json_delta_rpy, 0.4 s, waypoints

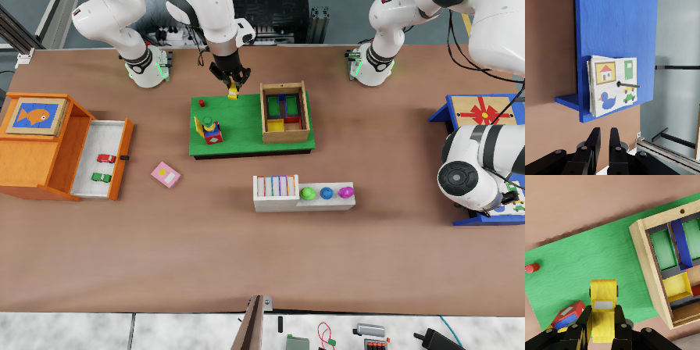R 279 -77 296, 1 5 -100, 24 97 5, 26. L 687 681 293, 0 74 -67, -1 67 74, 14. Camera 853 32 1049, -32 -1 -95, 0 100 -1

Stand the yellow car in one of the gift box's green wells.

{"right": {"position": {"x": -30.5, "y": 188.8, "z": -30.3}, "rotation": {"roll": -2.6, "pitch": 0.4, "yaw": 17.1}, "grip": 0.00}, "left": {"position": {"x": 0.1, "y": 0.0, "z": -0.1}, "rotation": {"roll": 0.0, "pitch": -0.1, "yaw": -0.1}}}
